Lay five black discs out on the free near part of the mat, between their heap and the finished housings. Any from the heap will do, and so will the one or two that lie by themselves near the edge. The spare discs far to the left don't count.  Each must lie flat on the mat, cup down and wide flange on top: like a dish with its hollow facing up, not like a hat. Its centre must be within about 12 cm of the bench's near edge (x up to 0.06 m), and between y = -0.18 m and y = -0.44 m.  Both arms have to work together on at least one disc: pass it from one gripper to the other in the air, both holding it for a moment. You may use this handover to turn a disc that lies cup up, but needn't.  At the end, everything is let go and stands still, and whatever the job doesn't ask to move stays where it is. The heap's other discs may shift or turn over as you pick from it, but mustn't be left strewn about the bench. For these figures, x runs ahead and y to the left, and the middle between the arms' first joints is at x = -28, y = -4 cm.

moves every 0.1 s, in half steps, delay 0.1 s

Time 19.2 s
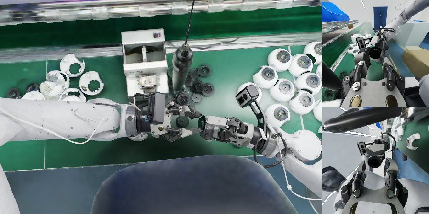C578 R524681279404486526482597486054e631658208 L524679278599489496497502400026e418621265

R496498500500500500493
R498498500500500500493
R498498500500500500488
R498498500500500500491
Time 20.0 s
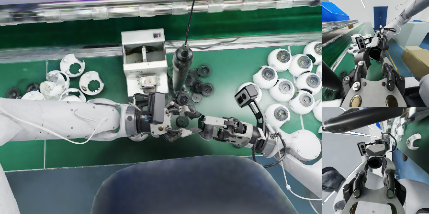C578 R523680279404486526482597487040e631658208 L524680278599489496497502400026e418621265

R500500498500500500492
R500500498
L500498498500500500514
L500498498500500500512
R500500500 L500500500500500500508
hold
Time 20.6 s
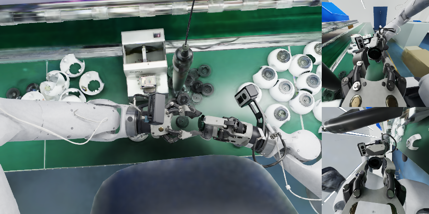C578 R523680279404486526482598487040e631658208 L524679278599489496496501400036e418621265

hold
hold
R506500500 L496500500
R510502499 L494500500
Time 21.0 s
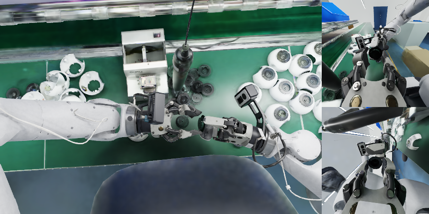C578 R523680278404486526482597486040e631657208 L524679278599489496497502400036e418621265

R524506502502500496490 L486500501
R536512502503500492490 L478500499498500502500e508474501
R542516503507494480490 L474504500495496512500e506456498
R542520501512490471490 L476508498497494520500
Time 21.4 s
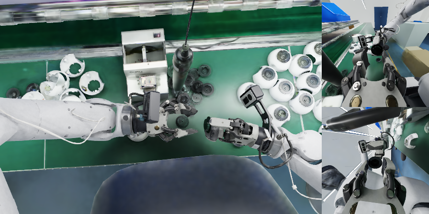C578 R527681278403489524486598488040e633651209 L521679279599490498498501400036e417618265

R544518503514490465490 L476510500497492522500
R544522501515488463490 L476512504494492524500
R542522499515486461490 L480516505492492524500
R542524501515486461490 L482518505492492524500
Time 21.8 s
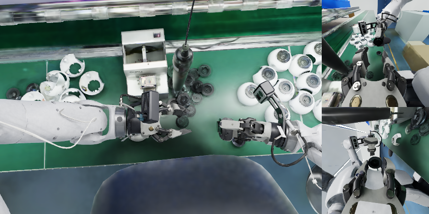C578 R536685277402510516509600498040e636633216 L517682279600506503504497400036e416609263

R542526497515486461490 L484520503494492526500
R542522501517488463490 L486520503494492526500
R540520503517488463490 L490520503494492524500
R540518503516488465490 L492524501494492524500
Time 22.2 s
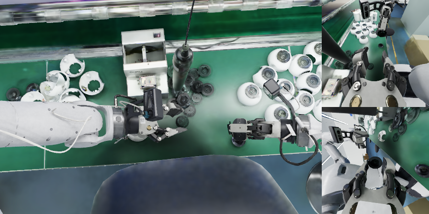C578 R544690276406534508535593510040e633614223 L514686281596525509511494401036e416601260

R540518503514488465490 L494524502494492526500
R540520503515488463490 L496524502494492526500
R538520503516488465490 L498524502494494524500
R536520502516486465490 L500524500494494524500
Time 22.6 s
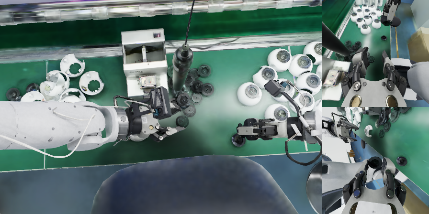C578 R552695276418556504556580524040e629603224 L512692282589542514519492402036e419595259

R536520502516488465490 L500522502494492526500e514482495
R536518504516488465490 L502522500494492524500e516484497
R536520502514488465490 L504520502495492522500
R534522502516486465490 L502522500494494524500
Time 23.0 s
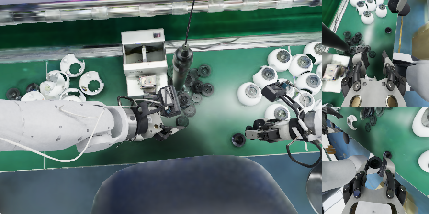C578 R560701275434575504571560537040e626595225 L512697283579559517527492404036e423591259

R532522502516486467490 L504522500494494526500
R530522502516488467490 L504522500494494526500
R530524502516488467490 L506522502494494524500
R528524498514486467490 L504522506494492524500
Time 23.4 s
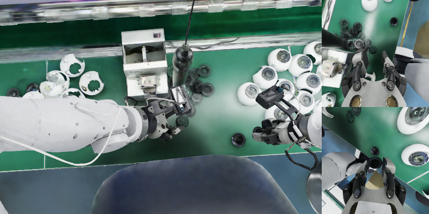C578 R567706275455589508579535550040e622590226 L512702283566573518534493406036e431588259

R526528500514486465490 L506522504494492524500
R524530500514486465490 L506522504496492524500e534502506
R514530497512488473490e492506530 L506522504496494524500e534506506
R506530496510490477490e496514534 L508524501492494524500
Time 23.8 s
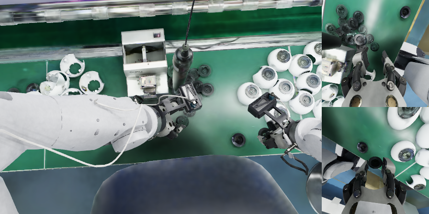C578 R573712275478596515580509560039e618588231 L512707285550584519541496409036e439587259

R498532498505494488490 L508524503492492524500
R494534496 L508524503494492524500
R498536502 L508524503497496516500
R498538504 L510524501497498510500
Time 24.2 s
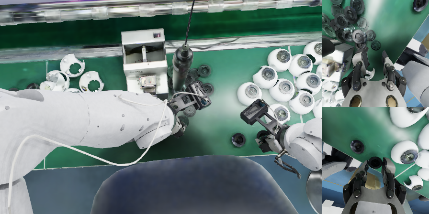C578 R574719274485597517578501563039e618591237 L512712286534592518547500412036e447588260

R498528504 L504520500498498506500
R500520502 L504512500
R500512506 L500506500
R500508506 L500504498
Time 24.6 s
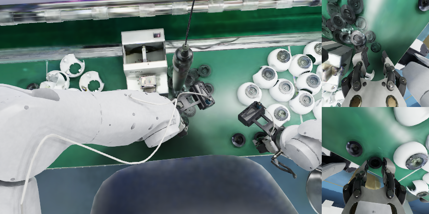C578 R574724274485597517578501563039e619596241 L514714286531594517548500412036e451590261

R500504506502500500514 L498504498
R500502506502500500511 L498504498
R500484506502500500508
R502472504
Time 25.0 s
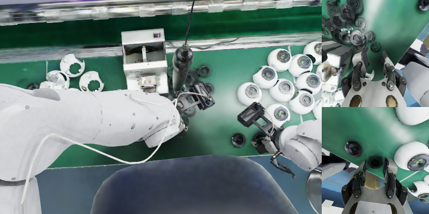C578 R574724274485597517577501563050e619596241 L514715286531594517547500412036e451591261

R502468502
R502480504
R502484504e505494482 Le492506503
R502484502e505494482 Le492506503
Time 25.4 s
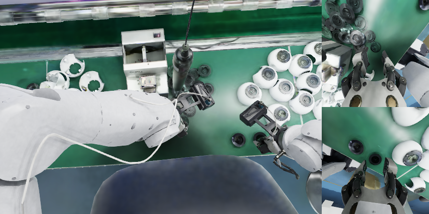C578 R574720274485597517577500563050e619593238 L513715286530594517547500412036e451591261

R500484504
R500486504
R502486502
R502486502
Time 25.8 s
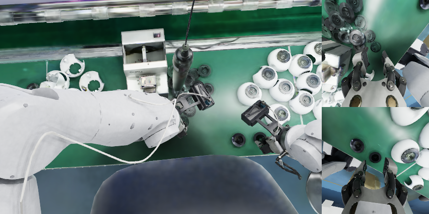C578 R574718274485597517577501563050e619591235 L513715286530594517547500412036e450591262

R502486502
R500488502
R500494504
R500498504
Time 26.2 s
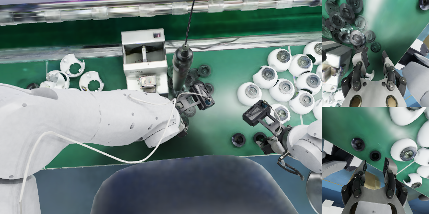C578 R575716273485597517577500563050e619589233 L513715286531594517547500412036e450591262

R500498504
hold
R500498504
R500498504
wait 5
L502508500
L504516500
L508532503
L508544505
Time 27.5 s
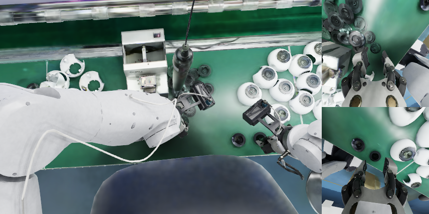C578 R574715274485597518577500563050e619589233 L515718286531594517548500412036e451594263

L506540502
L504530500
L502516500e493522510
L500508500e487516507
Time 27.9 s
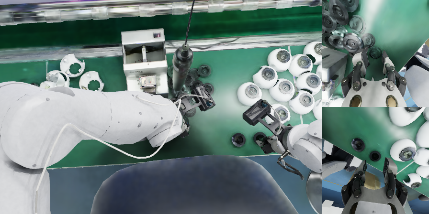C578 R574715274485597518577500563050e619589233 L515724287531594517547500412036e453598265

L502502500500500500495
L502502500500500500495
L502502500500500500489
L502502500500500500492
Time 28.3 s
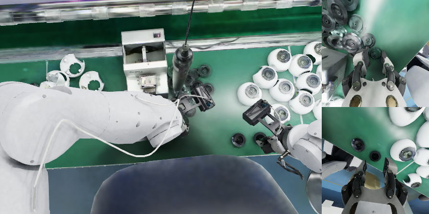C578 R574715274485597518577500563050e619589233 L515724287530594517548501412031e451600266

L502502500500500500487
L500502498500500500490
L496482496500500500491e482492499
L492462493500500500491e472476494
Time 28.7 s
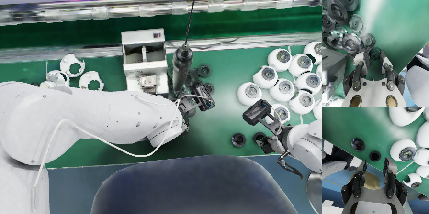C578 R574715274485597518577500563050e619589233 L515724286530594517547501412026e450599265

L490450497
L490448499
L494468500
L498488502
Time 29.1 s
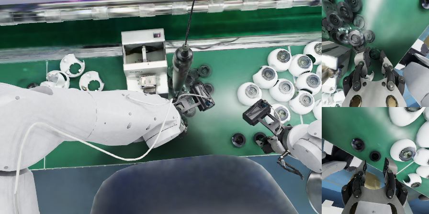C578 R574715274485597518577500563050e619589233 L514716286530594517547501412026e447595264

hold
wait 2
R500494500498502506500 L498494500
R498490502495504512500 L498492498500500498490
R494480506491510521500 L502484496503504488490
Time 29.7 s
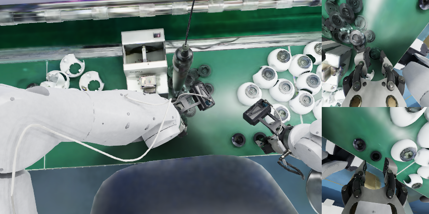C578 R574714274481597516578505563050e619589231 L513714286531594517548501412026e444593263

R488472505488512529500 L504476496505508480490
R483468511488514533500 L498474496506508476490
R479468509488514533500 L498474496506508474490
R475470508488514533505 L498474496506508474490
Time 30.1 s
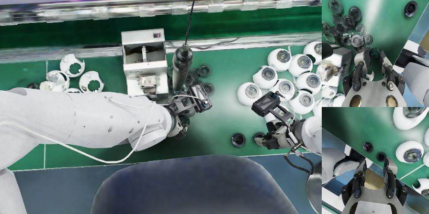C578 R570709274462592509579527555050e622590226 L515710285545587518542497409026e438592262

R474472506486514535505 L498474496506508472490
R474476506486514535500e525536486 L498474494506508472490
R472476506486514533500e525538488 L499478492506508474490
R468476506486514535500 L501478492504508474490
